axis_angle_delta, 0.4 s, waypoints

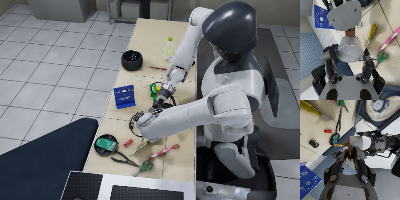R 377 157 204, 40 80 -44, -24 56 79, 15. L 410 218 208, 24 -59 -77, -70 45 -55, 78. Camera 291 835 1122, 9 -64 -76, -99 -15 1

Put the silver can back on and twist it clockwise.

right position: 0.0 0.0 0.1; rotation: -0.15 -0.24 -0.96 0.1; gripper: 0.0
left position: -0.1 0.1 0.0; rotation: 0.26 -0.58 -0.77 4.5; gripper: 3.8
